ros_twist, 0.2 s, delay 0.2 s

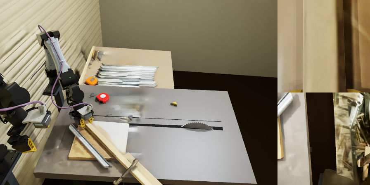R 274 -349 306, 48 0 -87, 0 -100 0, 93. L 304 -26 30, 40 -34 -85, -65 -76 0, 27. Camera 676 -855 958, -10 76 -64, 99 13 0

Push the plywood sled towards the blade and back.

right_twist: {linear: {x: 0.000, y: 0.000, z: 0.000}, angular: {x: 0.00, y: 0.00, z: 0.00}}
right_gripper: {position: 0.093}
left_twist: {linear: {x: 0.092, y: 0.001, z: -0.001}, angular: {x: 0.00, y: 0.00, z: 0.00}}
left_gripper: {position: 0.000}
